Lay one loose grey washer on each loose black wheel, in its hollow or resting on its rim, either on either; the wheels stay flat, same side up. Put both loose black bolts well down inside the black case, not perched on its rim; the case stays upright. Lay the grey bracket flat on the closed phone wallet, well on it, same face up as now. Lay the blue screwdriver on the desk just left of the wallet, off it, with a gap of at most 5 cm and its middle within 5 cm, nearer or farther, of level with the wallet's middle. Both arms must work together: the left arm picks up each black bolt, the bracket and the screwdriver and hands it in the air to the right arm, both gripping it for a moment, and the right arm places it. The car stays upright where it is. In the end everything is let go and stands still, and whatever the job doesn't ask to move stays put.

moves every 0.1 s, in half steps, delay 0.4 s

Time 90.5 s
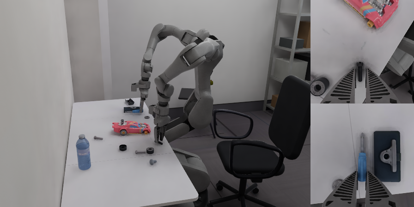C520 R473702757486599499491500600024e517567818 L506704640491599509569500572029e538554586

R496506496 L496506500
R494504495 L496504500
R494502495 L496502498
R496500496 L494500497
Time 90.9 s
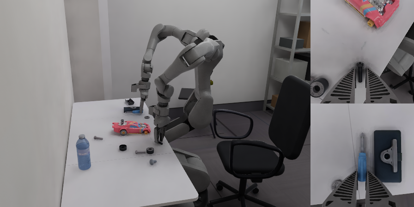C520 R473703757486599499491500600024e517567818 L505705640491599509569500572029e538554586

R496500496 L496500500
R496500496
hold
hold
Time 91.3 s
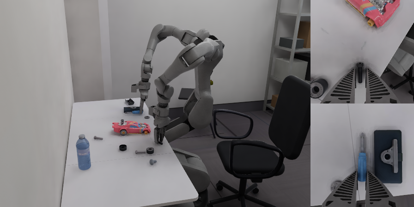C520 R473704757486599499491500600024e516567817 L505706640491599509569500572029e537555587

hold
R500500498502500500514 L500500500500500500471
R500500500502500500513 L500500500500500500471
R504500500500500500510 L500500500500500500490
R504500500 L500500500500500500492
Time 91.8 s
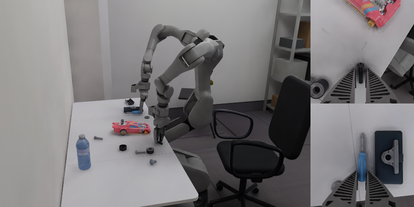C520 R473704757486599498491500600024e516567817 L505706640491599509569500572029e537555587

L500500500500500500492
L500500500500500500492
R500488502 L500488498
R500476502 L502476496
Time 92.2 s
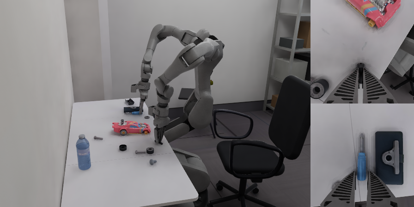C520 R472704756486599499490500600035e516567817 L505705640491599509569500572009e537555587

R502470500 L506470499
R502472500 L508472501
R502474500500500498539 L506472503502498498492
R502472500500500498539 L506472503504498496492
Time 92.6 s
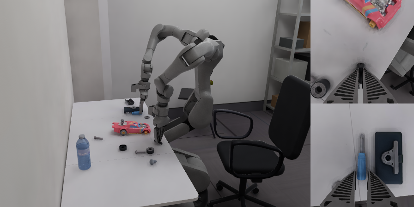C520 R472703756485599498490500600035e516567817 L504704639490599508569501572009e538554586

R502470500500500500521 L506470503506498499492
R502470500 L504468500506498499492
R502470500 L500468502
R502470500e504478500 L498468500504498500492
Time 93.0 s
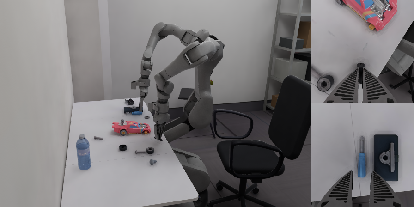C520 R472697756486599498490500600062e518564818 L505699639490599509568500573009e542551585

R502472500e504476498 L504470502
R498480498 L502482502
R500492498 L504494502
R506500501 L508500503
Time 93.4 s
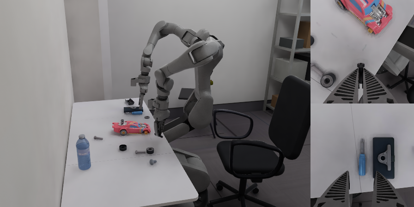C520 R472691756486599498491500600073e520562819 L505693639491599512567497574009e548550583

R506500499 L508500503
R504500498 L508500503
L508500503
L506500503
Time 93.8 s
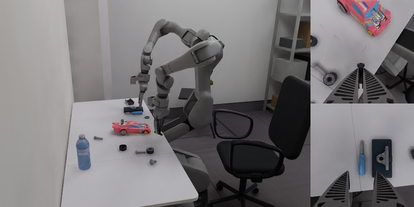C520 R472688756485599499491500600073e520559819 L504690639490599513567497574009e551550582

L504500502
hold
hold
hold
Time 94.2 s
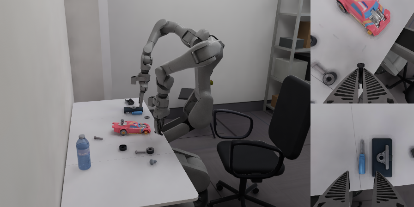C520 R472688756486599499490500600073e520559819 L505690639491599513567496574009e551550582

R496498496500498502500e498498498
R486490480495490506500e500498500
R470480461491482511500e504498502
R458468441486474517500e506498505
R455458425484466520500e509496507
R460446416481458524500e513494507
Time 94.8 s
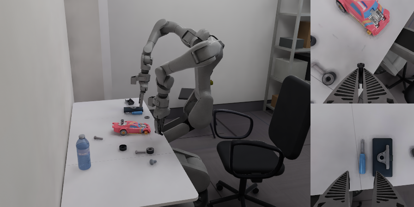C520 R472688755485599498489501599073e520559819 L505690639491599513567496574009e551550582

R468440414481452524500e517494510
R478434415483450524500e517494510
R488430422487448525500e515496510
R497430431492446523500e515496510
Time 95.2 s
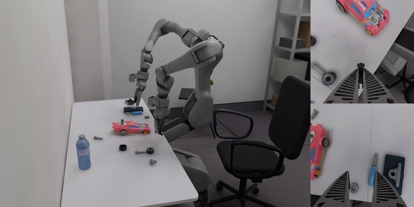C520 R464681742475595483467508594073e521558820 L505690639491599513567496574009e551550582

R505438446498446522500e515498508
R512446461502450522500e515498508
R514454477504454520500e517498510
R511460489506458519500e515498508
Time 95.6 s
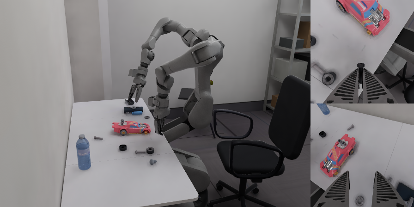C520 R460668726469588463434508574073e525557822 L505690639491599513567496574009e551550582

R506466503511464515500e512498505
R503472508511472513500e510500505
R499480512509478511500e510500505
R499486510507484509500e508500503
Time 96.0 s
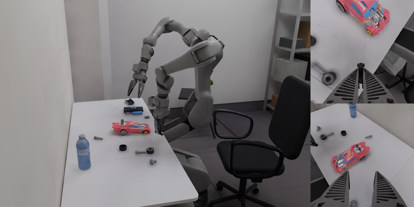C520 R463658718472584454411495546073e528557823 L505690639491599513567496574009e551550582

R497490506505492507500e504500502
R498494502e502502500
hold
hold
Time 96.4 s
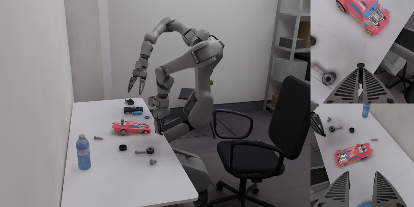C520 R464653720474585454405485527073e529556824 L505690639491599513567496574009e551550582

hold
hold
hold
hold
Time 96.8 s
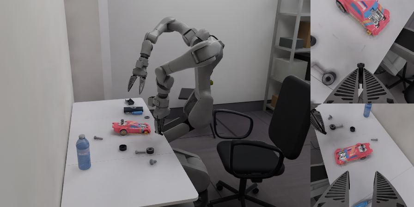C520 R464652721473585455405483525073e530556824 L505690639491599513567496574009e551550582

L498500502502498498492e498500500
L493498513507494493492e483492508
L477494528513486489492e462484518
L460488554520480486492e443480530
L435478584526476484492e425480543
L418470618532476485492e412488554
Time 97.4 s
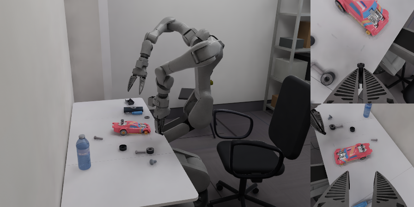C520 R463652721473585455405483524073e530556824 L505689640493599515566494575009e550549582

L400458653537476488492e407496561
L389446684543476490492e409508567
L388434698545476490492e415516570
L396426697545478492492e425524569
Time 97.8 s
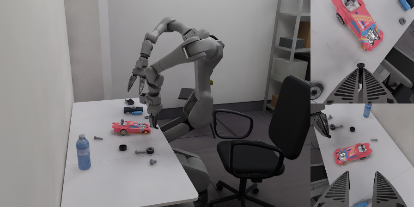C520 R463652721473585455405483524073e530556824 L495685655499595531553475581009e539545589

L410428674541482494492e440526560
L430440636533486495492e455524548
L458464582520492496492e473516531
L483486532508496499492e489508513
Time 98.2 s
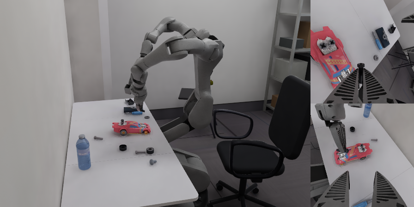C520 R463652721473585455405483524073e530556824 L473670694497581559536446576009e522546601

L493496507
L496498502
L494498501
L494498501
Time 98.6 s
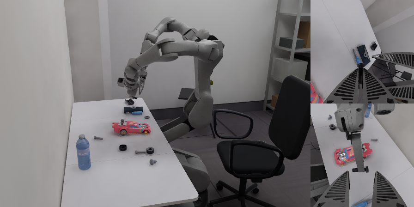C520 R463652721473585455405483524074e530556824 L462659717495568573528431566009e514550609

L494498499
L496500500
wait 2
L501484508e502492502
L510454525500502500492e505474507
L515444532e505468509
L512468517e503482506
L506492505
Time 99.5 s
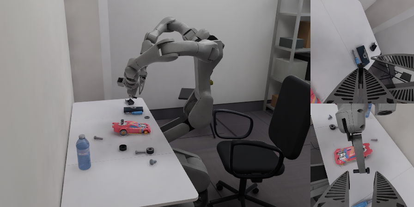C520 R463652721473585455405483524074e530556824 L461659718494567574528430566009e514550610

L504500500
L504500500
L504500500
L504500500
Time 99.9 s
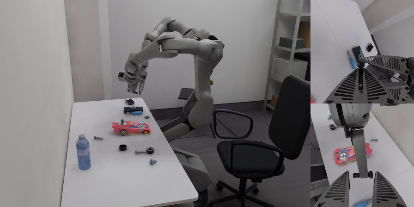C520 R463652721473585455405483524074e530556824 L462652722494567574528430566009e515546611

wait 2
R500500500500500500474
R500500500500500500474
R500500500500500500489
R500500500500500500493
R500500500500500500493
R500500500500500500493
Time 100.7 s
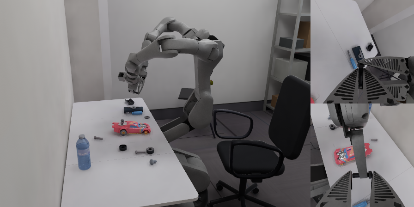C520 R463652721473585455405482524057e530556824 L463652722495567574528430566009e515545611

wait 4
L500500500500502500517
L500500500500502500517
L500500500500500500515
hold
hold
hold
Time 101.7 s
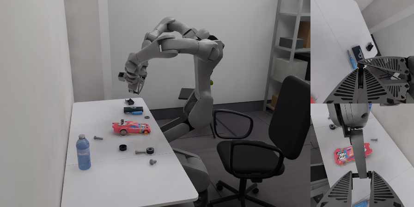C520 R463652721473585455405482524055e530556824 L463651722495567574528430566017e515545611

hold
L500482480
L502464460
L504460464500500500525
L502466480500500500525
L503480494500500500514
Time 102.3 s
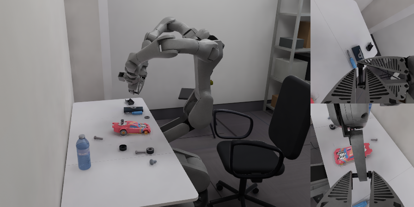C520 R463652721473585455405482524055e530556824 L463651722495567574528430566025e516545610

L504494498
L504500500
hold
hold
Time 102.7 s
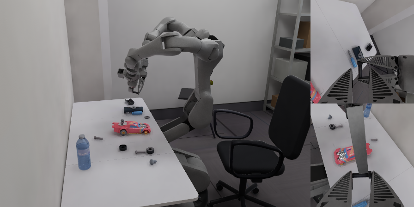C520 R463652721473585455405482524055e530556824 L463644716494568573529431566048e519542607

R495504508500502498490e500502500
R477516530501510494490e500506502
R451532563503522490490e500512502
R438552598505532486490e500518502
R435568630508538483490e502522504
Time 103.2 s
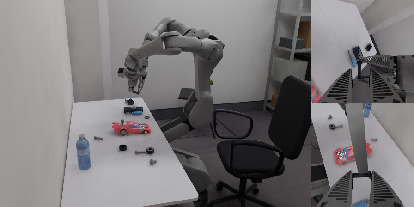C520 R463652721473585455405483524055e530557824 L463644716494568574529431566050e520541607

R438580659508546479490e504524504
R446586681508550477490e504526504
R462590697510552477490e506528505
R483590705510552477490e506528505
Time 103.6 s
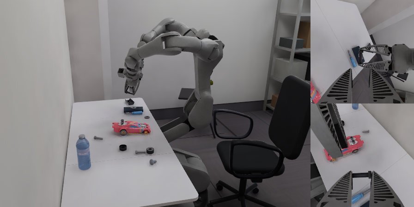C520 R455657732472587460408487536055e530558825 L463644716495568574529430566050e520541607

R504584701510550477490e508528505
R519574693510548479490e506526505
R531562672510544483490e506522505
R536550646508536485490e506518503
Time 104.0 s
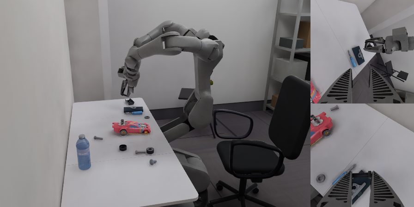C520 R442675771475594476426497567055e530564825 L463644716495568574529430566050e520541607

R531534610505526488490e504514502
R525522569505516492490e502508502
R515510528502508496490e502504500
R507504509
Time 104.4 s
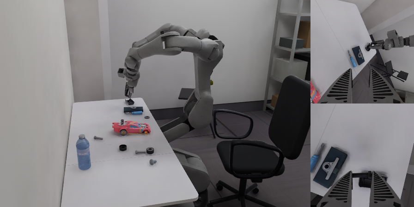C520 R445689808482598489451500587055e531568826 L463644716495568574529430566050e520541607

R503504506
R502502504
hold
hold
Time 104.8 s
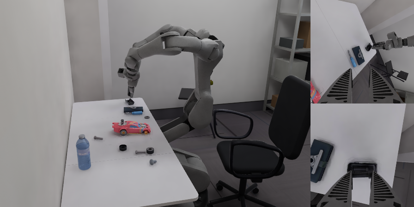C520 R449692819485599493459500591055e532570826 L463644716495568574529430566050e520541607

hold
L504506502498504500500e495500506
L513526507490510503500e484498522
L524552517481520506500e471496545
L536578524473530511500e459496568
L543594528464540515500e453500590
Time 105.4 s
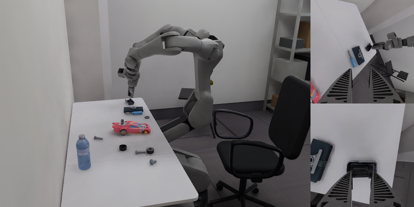C520 R449692819485599493460500592055e532570826 L463644716495568573529431566050e519541608

L547600531462546518500e453502608
L549604533462550520500e458506620
L549604535460552522500e467512631
L546594543463554524500e476518634
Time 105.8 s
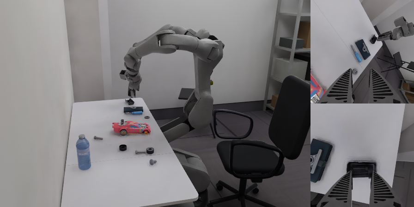C520 R449692819486599493460500592055e532570826 L468656719502578563543443570050e514541618

L544584547467554525500e489522632
L539572550474552523500e500524623
L537558552478548522500e509524609
L533546550484540519500e513522592
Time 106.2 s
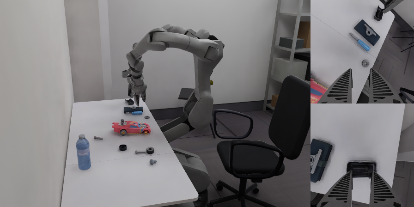C520 R449692819486599493460500592055e532570826 L476676725506593537572471562050e506542641

L528532541488530515500e513516568
L515520528493518509500e510512541
L507508515498508504500e504506519
L499502506
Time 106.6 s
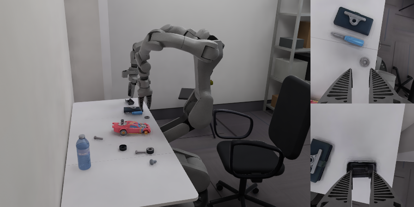C520 R449692819486599493460500592055e532570826 L483689734499598519593493537050e506546663

hold
hold
hold
R500506500 L498510504
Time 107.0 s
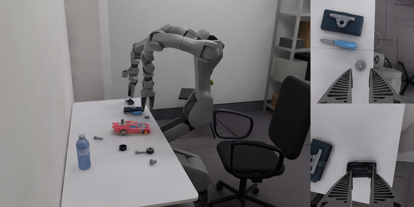C520 R449692819486599493460500592055e532570826 L486692738496599515596500528050e508548672

R498514500 L499520506
R496516500 L499524506
R494514499 L499522508e489530493
R494512499 L499520508e487530491
R496512498500498500490 L502522502
R496512498 L500518502
